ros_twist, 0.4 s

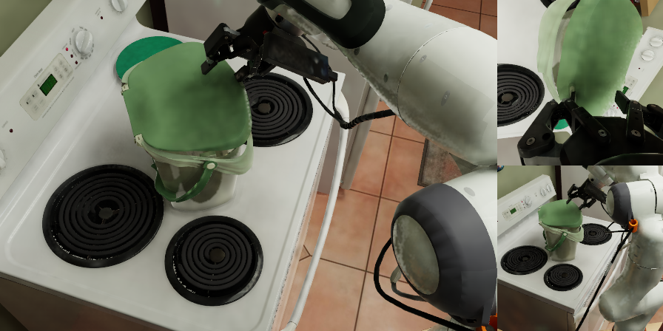R 584 128 257, 18 59 -78, -4 80 60, 72. Camera -76 288 911, 56 -18 -81, -29 -96 2

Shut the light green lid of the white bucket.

twist: {linear: {x: 0.000, y: -0.002, z: -0.070}, angular: {x: 0.18, y: 0.06, z: 0.05}}
gripper: {position: 0.071}
